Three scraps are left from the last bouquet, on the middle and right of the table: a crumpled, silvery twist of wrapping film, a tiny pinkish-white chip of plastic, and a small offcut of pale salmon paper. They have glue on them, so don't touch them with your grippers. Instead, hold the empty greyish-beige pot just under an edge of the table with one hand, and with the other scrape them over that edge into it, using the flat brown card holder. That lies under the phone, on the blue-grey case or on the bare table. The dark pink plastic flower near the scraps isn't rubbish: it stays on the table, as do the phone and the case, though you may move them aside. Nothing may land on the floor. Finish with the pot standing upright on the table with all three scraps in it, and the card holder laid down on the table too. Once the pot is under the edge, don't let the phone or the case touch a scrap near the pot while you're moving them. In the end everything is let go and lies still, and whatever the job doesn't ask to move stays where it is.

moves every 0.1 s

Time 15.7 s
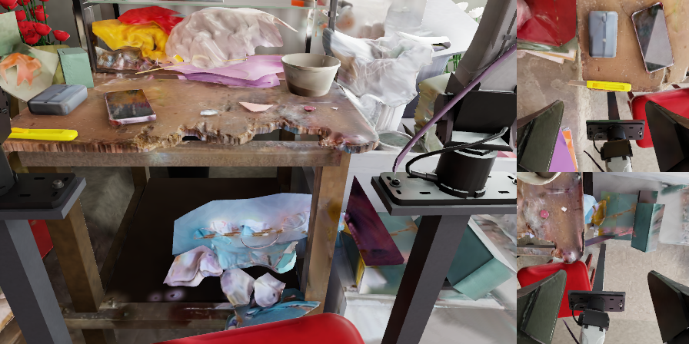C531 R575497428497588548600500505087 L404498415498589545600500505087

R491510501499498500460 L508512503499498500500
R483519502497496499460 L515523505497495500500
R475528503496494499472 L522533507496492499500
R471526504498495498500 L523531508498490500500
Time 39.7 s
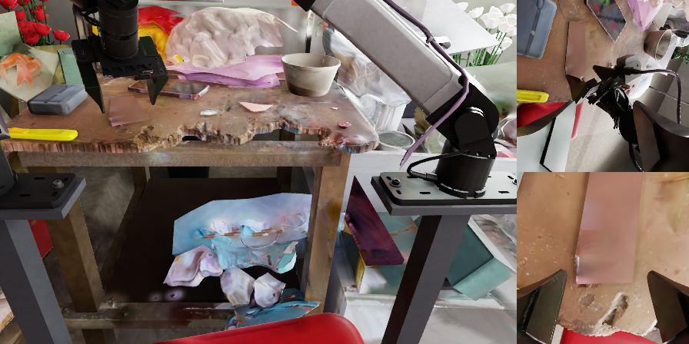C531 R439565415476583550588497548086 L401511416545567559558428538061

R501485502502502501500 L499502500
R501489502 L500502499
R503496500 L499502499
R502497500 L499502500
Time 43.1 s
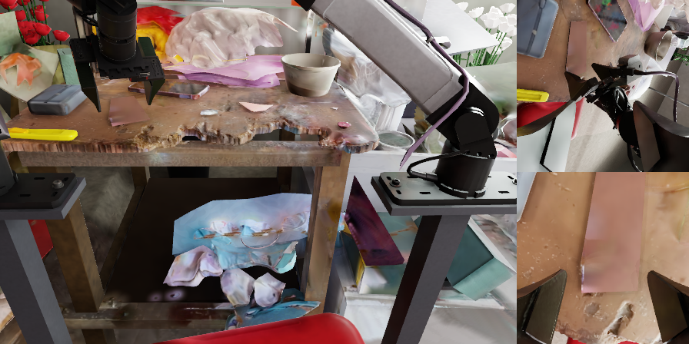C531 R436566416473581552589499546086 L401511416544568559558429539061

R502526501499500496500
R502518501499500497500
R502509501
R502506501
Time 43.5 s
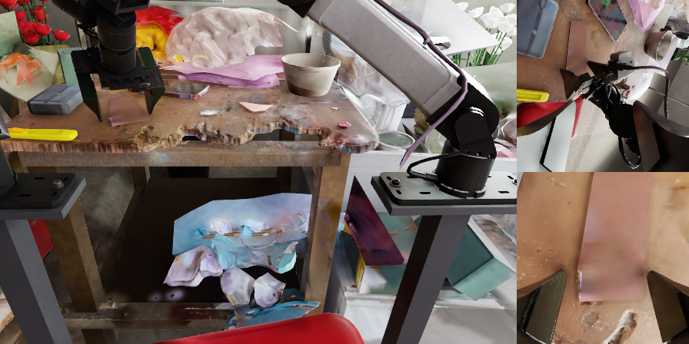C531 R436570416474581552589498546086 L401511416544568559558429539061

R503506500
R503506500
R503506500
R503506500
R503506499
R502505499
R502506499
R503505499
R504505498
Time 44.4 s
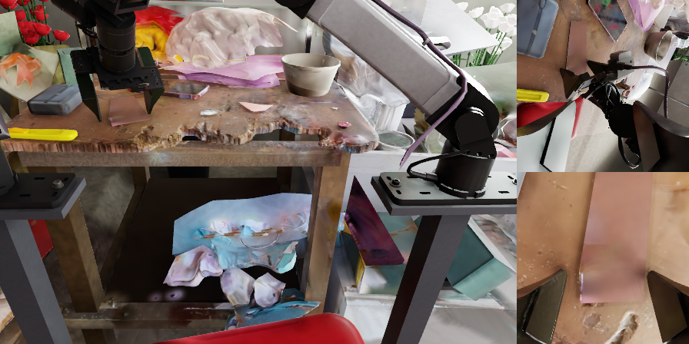C531 R436570417474581553589499546086 L401511416544568559558429539061

R504505498
R504505498499500498460
R504505498499500498460
R504505498499500498460
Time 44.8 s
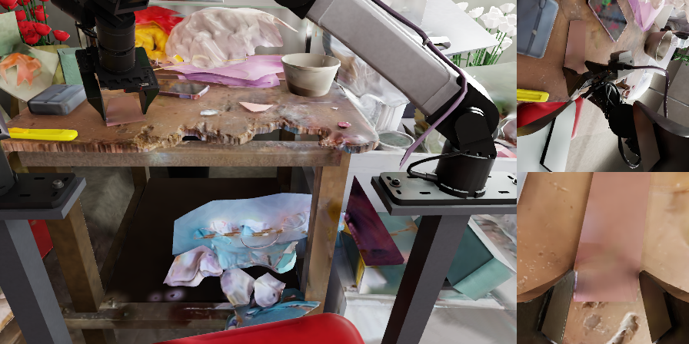C531 R435570417474581553589499546069 L401511416544568559558429539061

R504505498499500498460
R504505498499500498460
R503505498499500498460
R503492498
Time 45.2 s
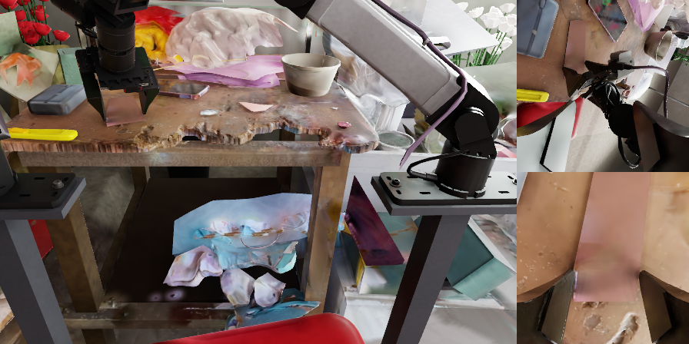C531 R435570417474581553589499546069 L401511416544568559558429539061

R503480498
R505463499500497500490
R508447499501493502490
R512443499503483507490
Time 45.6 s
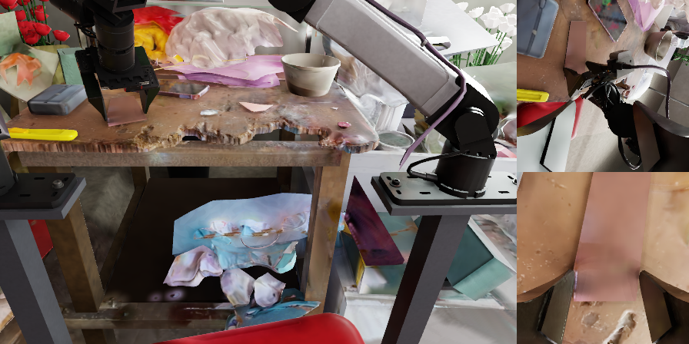C531 R437570416476582552588496548069 L401511416544568559558429539061

R516439498505474512490
R513436501507467519490
R499434509509464527490
R486431512510462533490
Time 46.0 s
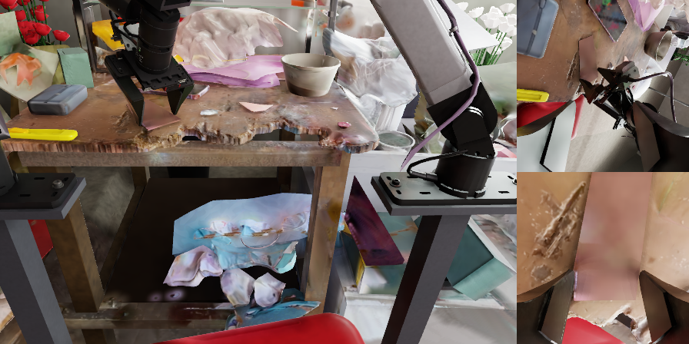C531 R453570413466585540572496569069 L401511416544568559558429539061

R480427511512460536490
R478422510513459538490 L511506496502503498483
R480421508514458538490 L523512492505506496484
R482420508514458538490 L540519488509510493490
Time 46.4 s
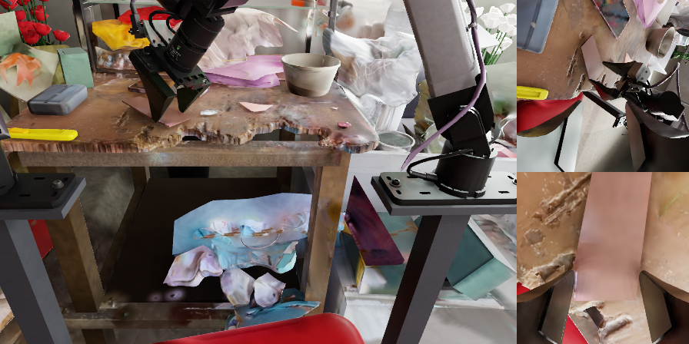C531 R457568414441577523546509589069 L405515413546567557556428539045

R484420506515458537490 L553520488514514491500
R487420504516458537490 L558520490518516490500
R489420501516458537490 L557519492520515489500
R489421500516462535490 L546512497518512490500
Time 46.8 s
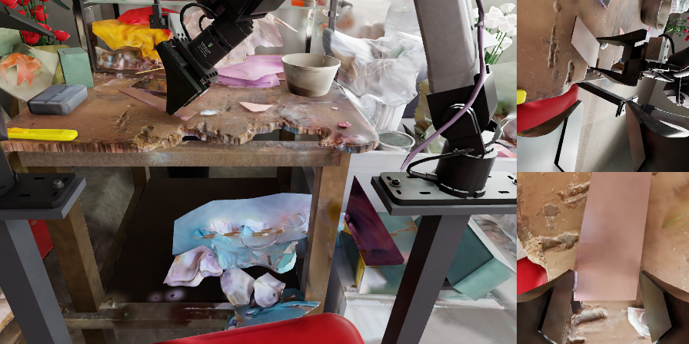C531 R460565415423564501513515598069 L423526406560557556554419524045

R489423499516467532490 L537506500516510491500
R487427498515476527490 L520496506513506494500
R486433498513483523490 L510493508510504496500
R486436500512488520490 L503491508507502497500
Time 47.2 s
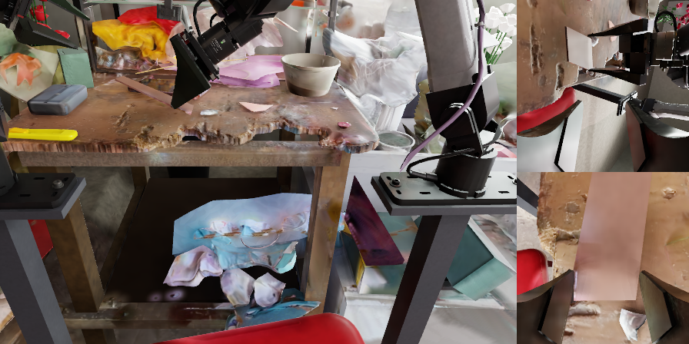C531 R461561413418555487493513599069 L429528406565549558552416513045

R486438503511492519490 L503492505505502497500
R487439505511494518490 L504494503503502497500
R487440506511495517490 L504494502503502497500
R489443506510496516490 L504495502502502497500
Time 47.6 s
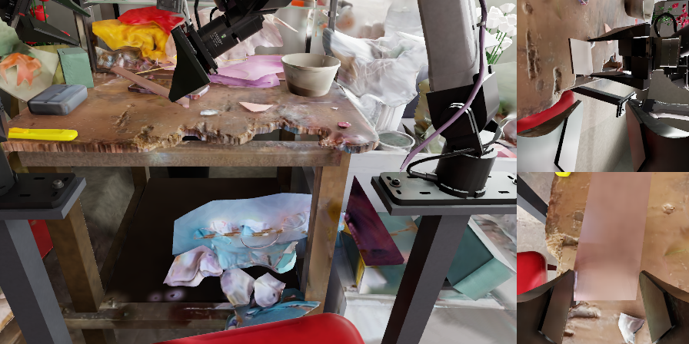C531 R459556413415550485488510599069 L430527406566547558551415511045

R491453505509497513490 L503497501
R493467504506499509490 L502499500
R496483503503500504490
R498494502
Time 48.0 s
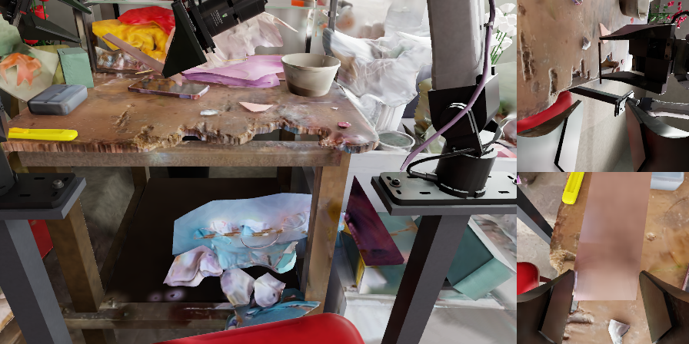C531 R457546414410542486485502599069 L430526407568545558550414509045

R499499502
R499499502
hold
hold
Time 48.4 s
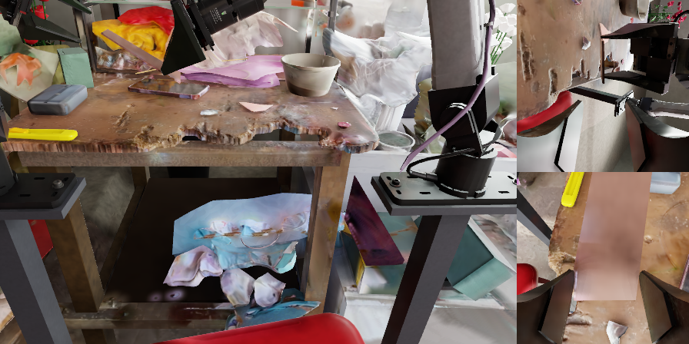C531 R457545414410541486485501599069 L430526407568545558550414509045

R501503500
R501504500
R501504500
R501504500
R501504500
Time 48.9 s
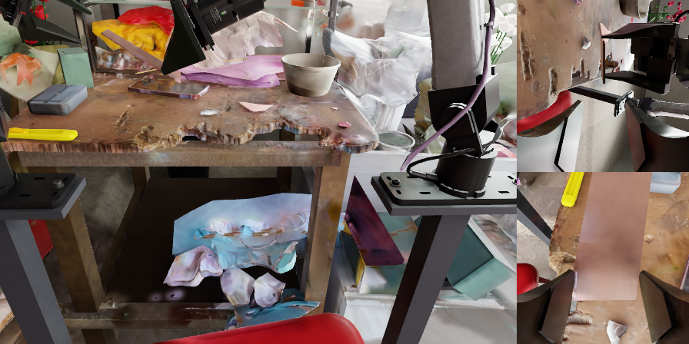C531 R457545414410542486485502599069 L430526407568545558550414509045

R501504500
R501503500
R500503501
R500503501 L508505507499502502500
R500502500 L516511515497503503500
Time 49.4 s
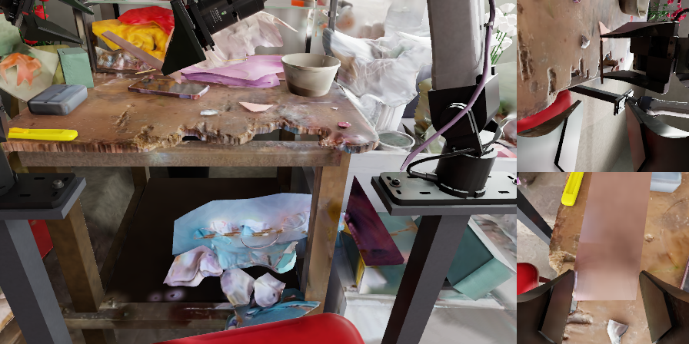C531 R457545414410542486485502599069 L433527407570545556550414508045

R500502500 L521516521497502504500
L518518527498499504500
L514517529501496504500
L512515530502494504500
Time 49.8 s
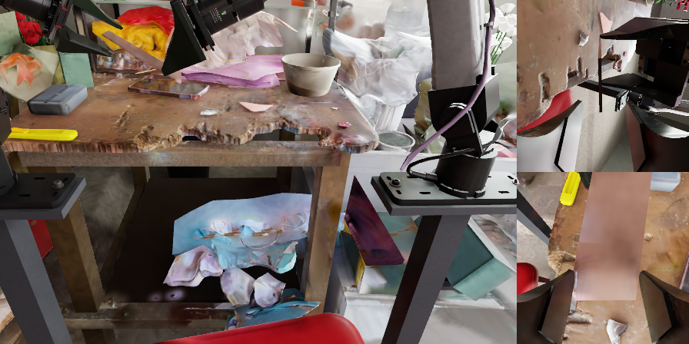C531 R457545415410542487486502599069 L442533411573548549551414510045

L504508525503493504500
L498502520504493503500
L493498516504494503500
L494499512503495503500
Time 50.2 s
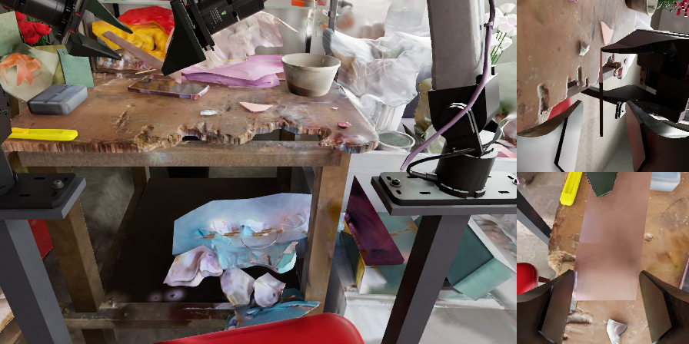C531 R457545415410542487486502599069 L443534414571548551551414510045

L494499509503496503460
L494500508503497503460
L495500506502498503474
L497499505502498502500
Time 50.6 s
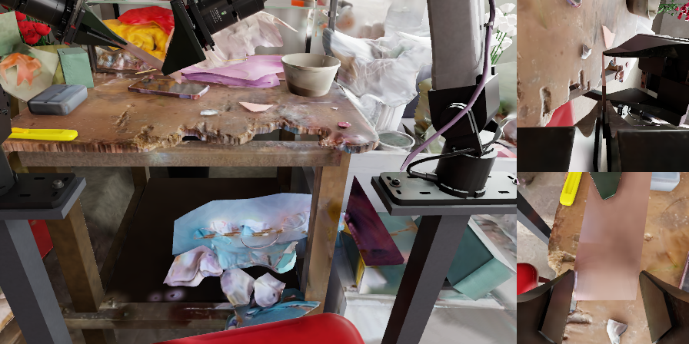C531 R457545415410542487486502599069 L443535415570549553552415511003

L497499505
L497499505
L497498504
R500501499500499500516 L498498503
